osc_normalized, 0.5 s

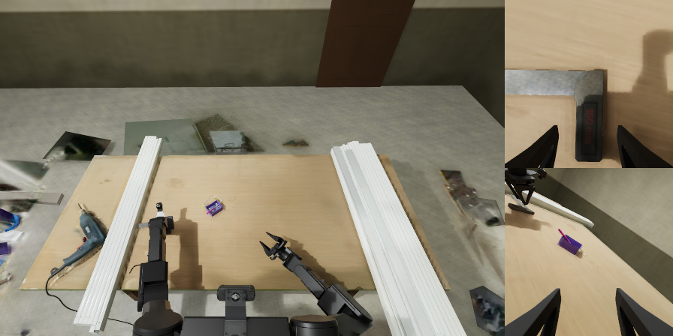R 464 -96 110, 67 75 4, 62 -58 53, 49. L 572 412 47, 46 11 -88, 24 -97 1, 51. Camera -101 -49 1250, 66 1 -75, 0 -100 -1

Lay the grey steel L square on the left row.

[0.000, 0.000, 0.000, 0.000, 0.000, 0.000, -0.01, 0.000, -0.001, -0.004, 0.000, -0.002, 0.001, -0.04]
